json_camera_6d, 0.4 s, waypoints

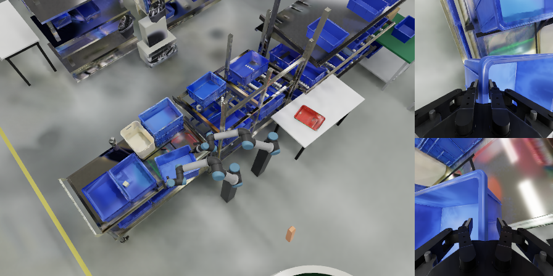R -173 164 3420, -53 28 80, 82 -7 57, 47. L -411 467 3236, -19 9 98, -36 -93 1, 17. Camera 3835, 1 -45 -89
{"right": {"position": [-0.173, 0.164, 3.420], "rotation": [-0.216, -0.958, 0.190, 0.817, -0.071, 0.572], "gripper": 0.047}, "left": {"position": [-0.411, 0.467, 3.236], "rotation": [-0.912, 0.353, -0.207, -0.363, -0.932, 0.011], "gripper": 0.017}}

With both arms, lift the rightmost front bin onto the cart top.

{"right": {"position": [-0.154, 0.158, 3.395], "rotation": [-0.219, -0.957, 0.191, 0.818, -0.073, 0.571], "gripper": 0.046}, "left": {"position": [-0.411, 0.467, 3.236], "rotation": [-0.912, 0.354, -0.206, -0.364, -0.931, 0.011], "gripper": 0.000}}
